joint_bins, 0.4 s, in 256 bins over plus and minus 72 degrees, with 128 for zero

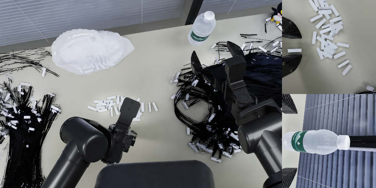R joints 20 -27 10 -102 -24 9 -7, 445 -256 132, 88 13 -45, 15 -99 1, 105. L joints 3 17 -36 -110 51 77 44, 219 51 30, 19 -10 -98, -50 -86 -1, 34. Camera 142 5 1207, 16 -2 -99, -14 -99 0

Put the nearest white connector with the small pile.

128 128 128 128 128 128 128 255 126 130 125 130 136 125 134 87
